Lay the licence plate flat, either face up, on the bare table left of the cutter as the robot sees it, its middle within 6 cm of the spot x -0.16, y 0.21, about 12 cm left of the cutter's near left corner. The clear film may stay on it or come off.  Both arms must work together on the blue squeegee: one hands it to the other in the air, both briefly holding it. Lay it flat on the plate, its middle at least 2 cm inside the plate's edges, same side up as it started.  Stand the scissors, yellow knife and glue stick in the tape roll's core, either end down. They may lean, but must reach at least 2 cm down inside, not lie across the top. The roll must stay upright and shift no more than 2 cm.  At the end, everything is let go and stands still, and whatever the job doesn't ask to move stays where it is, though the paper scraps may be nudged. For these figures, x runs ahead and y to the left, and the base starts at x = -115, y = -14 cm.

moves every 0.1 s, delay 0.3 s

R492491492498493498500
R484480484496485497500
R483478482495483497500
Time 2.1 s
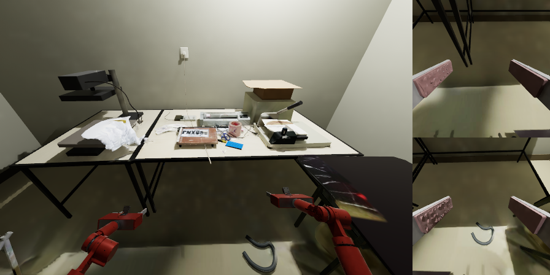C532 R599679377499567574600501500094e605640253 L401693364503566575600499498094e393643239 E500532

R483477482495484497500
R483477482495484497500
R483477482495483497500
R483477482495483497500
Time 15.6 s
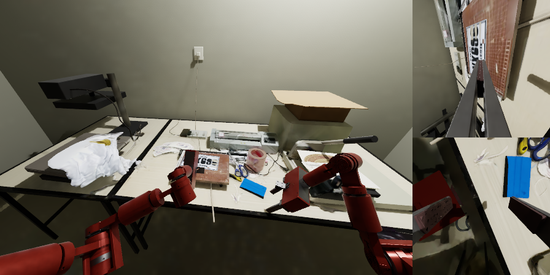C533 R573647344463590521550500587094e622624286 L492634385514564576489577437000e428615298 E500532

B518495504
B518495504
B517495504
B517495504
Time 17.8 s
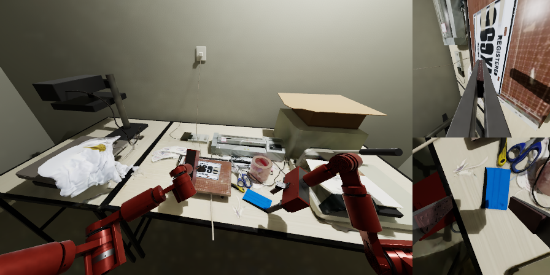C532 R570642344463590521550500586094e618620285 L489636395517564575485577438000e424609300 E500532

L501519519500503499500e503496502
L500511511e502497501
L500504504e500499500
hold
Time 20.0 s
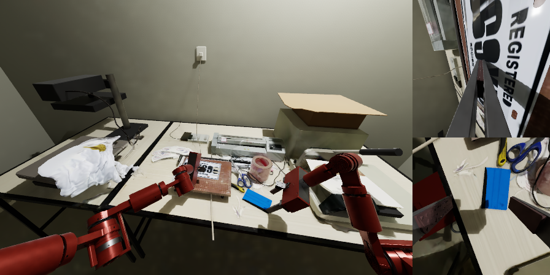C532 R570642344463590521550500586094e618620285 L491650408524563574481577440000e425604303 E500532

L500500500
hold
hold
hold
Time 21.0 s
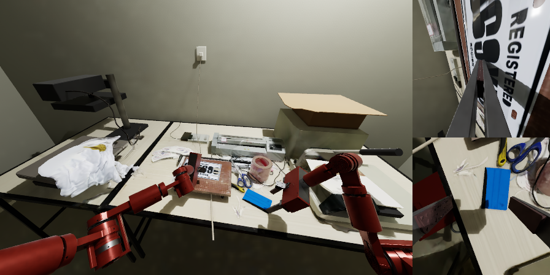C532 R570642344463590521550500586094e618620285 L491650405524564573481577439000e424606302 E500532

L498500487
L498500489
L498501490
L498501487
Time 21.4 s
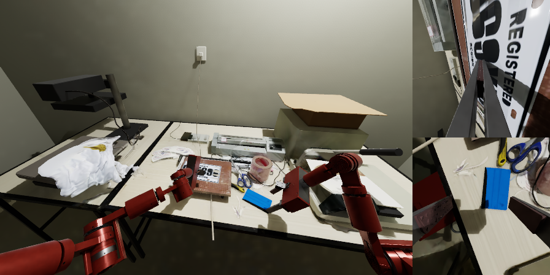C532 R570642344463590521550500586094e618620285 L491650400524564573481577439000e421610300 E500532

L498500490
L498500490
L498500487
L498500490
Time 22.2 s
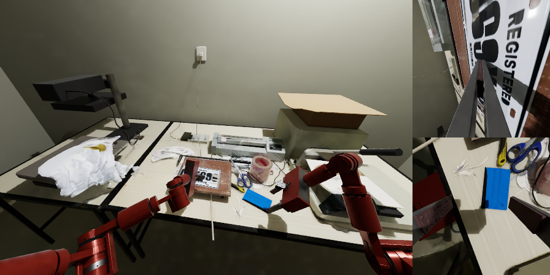C532 R570642344463590521550500586094e618620285 L489650391524564573481577439000e418616295 E500532

L498500487
L498501489
L498501489
L498500488
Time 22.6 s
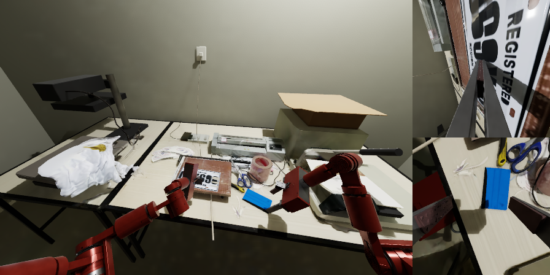C532 R570642344463590521550500586094e618620285 L488650386524564573481577439000e417620292 E500532

L498500490e503507490
L498500489e504508489
L498501487
L498501490
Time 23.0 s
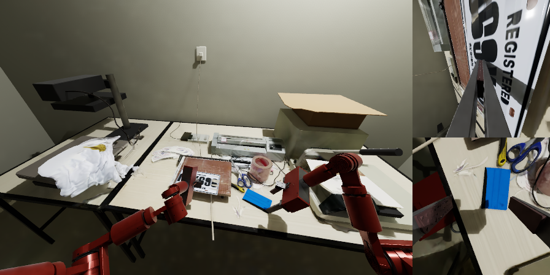C532 R570642344463590521550500586094e618620285 L487650382524563573481577439000e416622289 E500532

L498500491
L499500491
L499501493
L499500494e505505492
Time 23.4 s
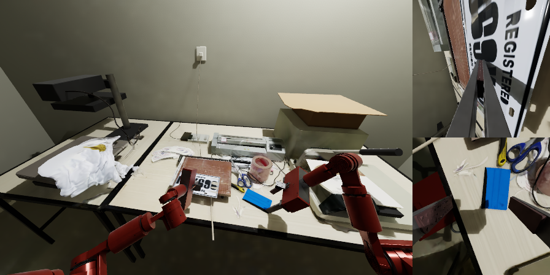C532 R570642344463590521550500586094e618620285 L486650378524564573481577439000e416625286 E500532

L499494497e507502495
L500489499
L497482486504498500538
L494477473507496499538
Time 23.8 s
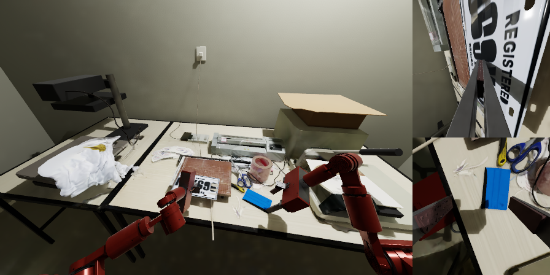C532 R570642344463590521550500586094e618620285 L485650375523564573481577439000e416627283 E500532

L493478468507496498525
L493477467507496498505
L493478467507496498500e509515466
L493478468507496498500e512514462
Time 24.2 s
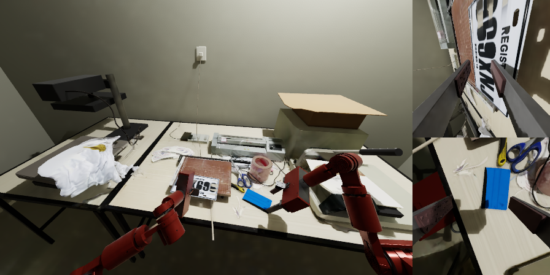C532 R570642344463590521550500586094e618620285 L484641366521558579485582444038e418630276 E500532

L497488481504498499500
L499497495
hold
hold
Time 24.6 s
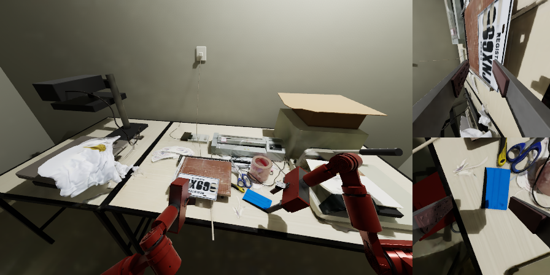C532 R569642344463590521550500586094e618620285 L481633354518550585490587451038e419635266 E500532

L500505502
L500511503501499500500
L500514502502499500500e500505483
L500512502e502505481
L500512502
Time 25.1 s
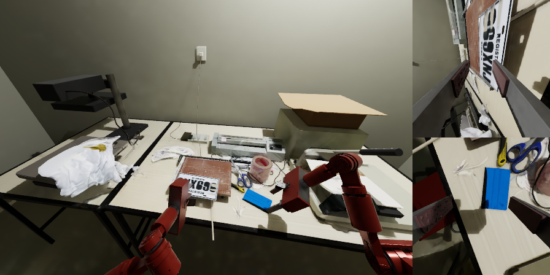C532 R570642344463590521550500586094e618620285 L481635355518549585490587452038e419636264 E500532

L500512503501500499500
L500513502
L499512502e501503485
L499512502501500500500e502503483
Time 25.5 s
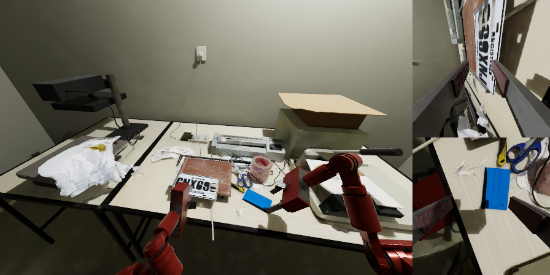C532 R570642344463590521550500586094e618620285 L481640356518548586491588453038e419637259 E500532

L500513502502500499500
L500514503
L500512502
L501509505e503500494
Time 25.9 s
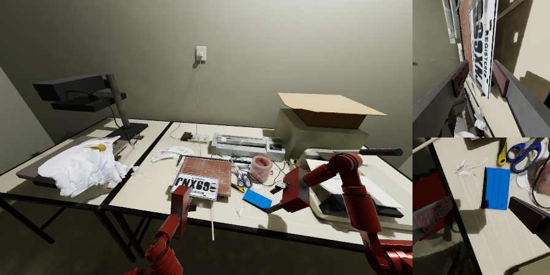C532 R570642344463590521550500586094e618620285 L481645357519546587491589455038e418638255 E500532

L501508509e505500497
L502506509
L502503509
L502502509
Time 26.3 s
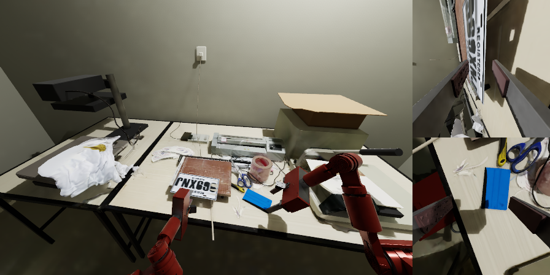C532 R570642344463590521550500586094e618620285 L481650359518546587491589455038e417639254 E500532

L501501506
L501500505
L501501507
L501501506
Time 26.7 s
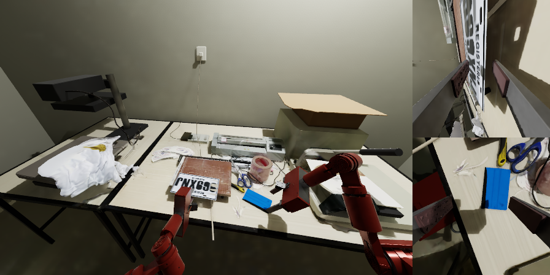C532 R570642344463590521550500586094e618620285 L482652363518546587491589455038e418638256 E500532

L501500503502500500480
L500498501503500499480
L500497500503500499482
L500497500504500499488
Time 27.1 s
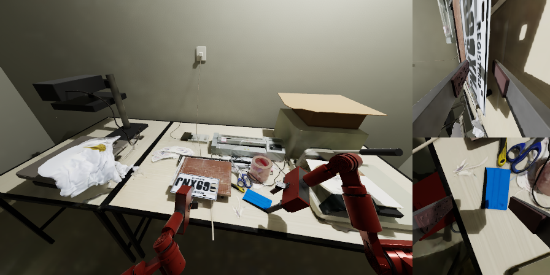C532 R570642344463590521550500586094e618620285 L482652365518545588491589456026e418638256 E500532

L500493500507500499487
L500490500508500499489
L500487500509500498491
L499484500511500497493
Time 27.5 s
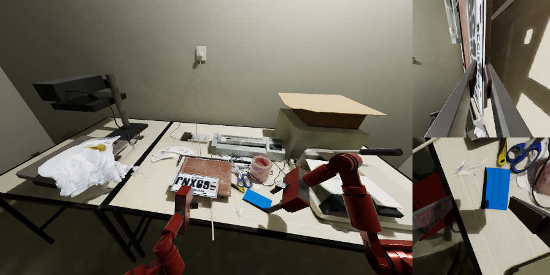C532 R570642344463590521550500586094e618620285 L483649365519537591493593464009e417639255 E500532

L499491500507500499495
hold
hold
hold
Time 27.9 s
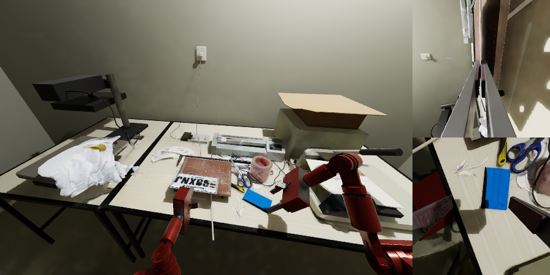C532 R570642344463590521550500586094e618620285 L482645365520526595495597475002e414639253 E500532

L489486499503500499499
L478472498505500499499
L472470498506500499499
L469472498507500498499
L468473498507500499499e480502485
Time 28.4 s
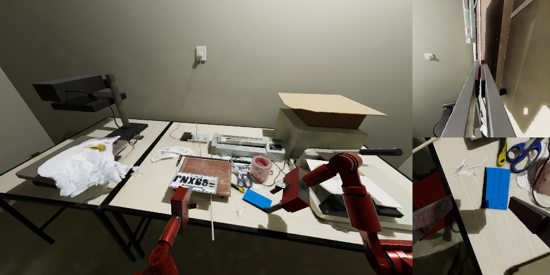C532 R570642344463590521550500586094e618620285 L478639365520522596496598478002e410640252 E500532

L468473498507500499499e481501484
L468474498507500498499
L467475498506500499499
L481485499504500500499
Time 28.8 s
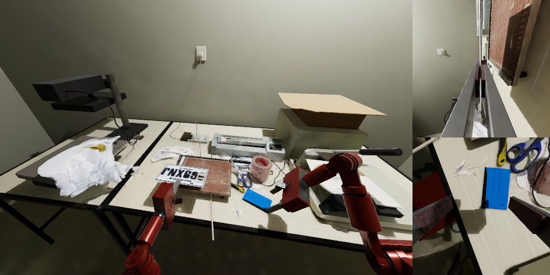C532 R570642344463590521550500586094e618620285 L464627364521511597498599489002e400640248 E500532

L495496500
hold
hold
hold
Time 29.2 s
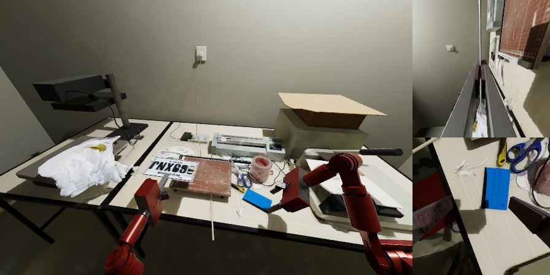C532 R570642344463590521550500586094e618620285 L456621364520505598499600495002e393640246 E500532

L496502500e498500498
L485508501500498499499e493499494
L472515502500496499499e486498488
L462520501500496499499e480497483
L455524499500496499499e475495479
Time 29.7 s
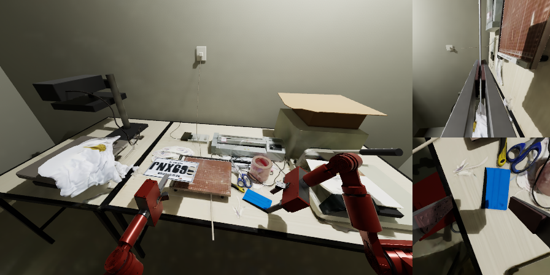C532 R570642344463590521550500586094e618620285 L453621364519505598501600495002e391640244 E500532

L452527497500496501499e472492478
L451528495500497502499e471490477
L453527493499499502499e472489477
L460525492498500502499e476488480
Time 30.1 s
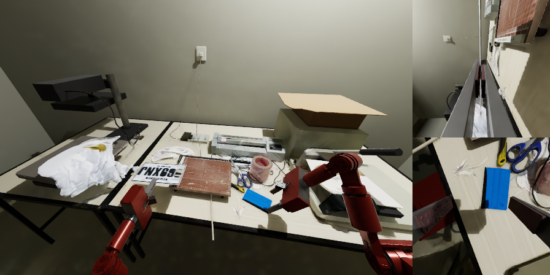C532 R570642344463590521550500586094e618620285 L435631364513504599503600496002e382638237 E500532

L465522492497500502499e479489484
L473517494497500502499e484491488
L485510496e491494493
L495504498e497498497
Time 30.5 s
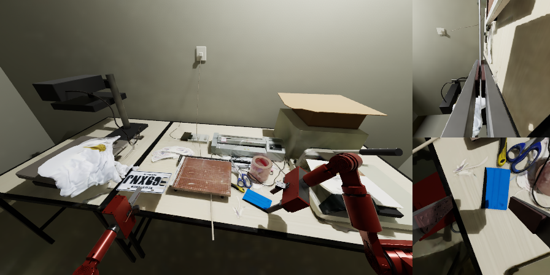C532 R570642344463590521550500586094e618620285 L417642361512507599501600493002e372634229 E500532

hold
hold
hold
hold
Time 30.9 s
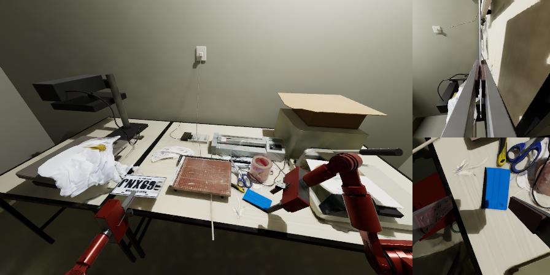C532 R570642344463590521550500586094e618620285 L413645360512509599499600491002e368632227 E500532

L500506500495500501499
L500512499491501502499
L500514499490500500499
L500509500493500500499
L500508500493500500499
L499510499492500501499
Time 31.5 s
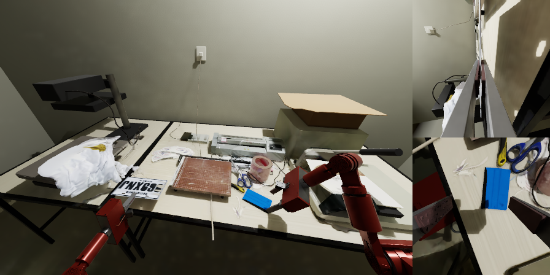C532 R570642344463590521550500586094e618620285 L413649360512519597497598481002e367632228 E500532

L500510500493500501499
L500509500494500501499
L500507500494500500499e487493515
L501506501491504501514e474483525
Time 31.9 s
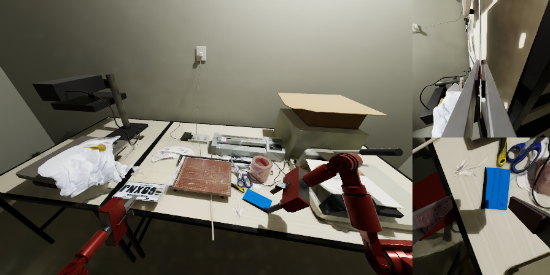C532 R570642344463590521550500586094e618620285 L413654360512530595496595470002e362629233 E500532

L501506502489507502511
L500503502492505501500
L500504501494506501508
L500504502493508502509
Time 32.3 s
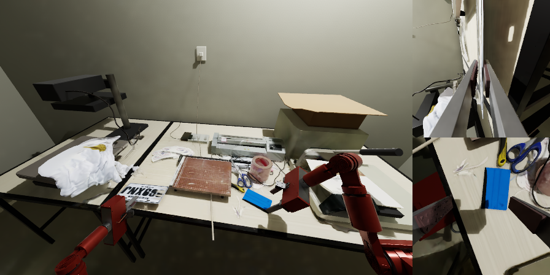C532 R570642344463590521550500586094e618620285 L413657360516542589493591459014e354624242 E500532

L500504502493507502500e476471527
L500501502496504501500
L500501501498505501500
L501503500497508501500
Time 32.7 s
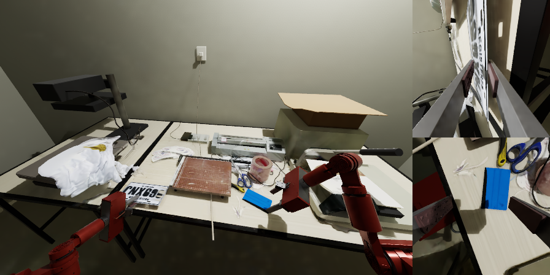C532 R570642344463590521550500586094e618620285 L414658360524551583486586451021e345615251 E500532

L500504501496509502500e484472517
L500502501497506501500e489479514
L499499499499504501500
L499500497
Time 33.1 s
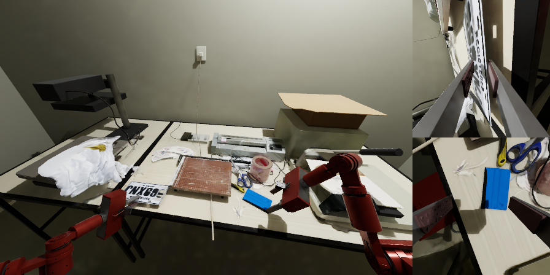C532 R570642344463590521550500586094e618620285 L414659360531555578480584449021e340607257 E500532

L499501496500502500500
L500501496500503500500
L500500496500503500500
L500500496500503500500
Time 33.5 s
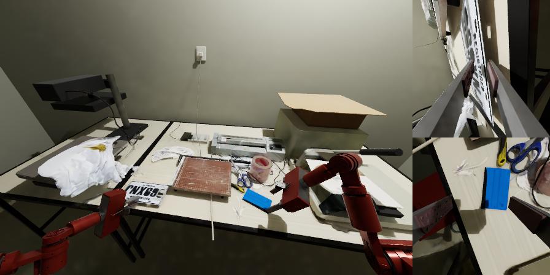C532 R570642344463590521550500586094e618620285 L414659360534556575477583449021e337602259 E500532

L499500497
hold
hold
hold
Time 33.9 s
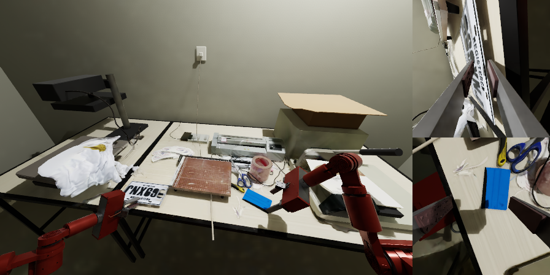C532 R570642344463590521550500586094e618620285 L414659358537556574475583450021e335600258 E500532

hold
L500500495500503500500
L500500490500506500500
L499501488500508500500
L499501488500508500500
L499496491500509500500
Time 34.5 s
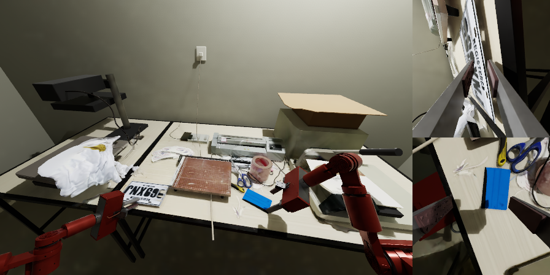C532 R570642344463590521550500586094e618620285 L414659356541556572473583451021e334598257 E500532

L500491495500511500500
L501482507500512500500
L502475517500512500500
L502476521494504498538
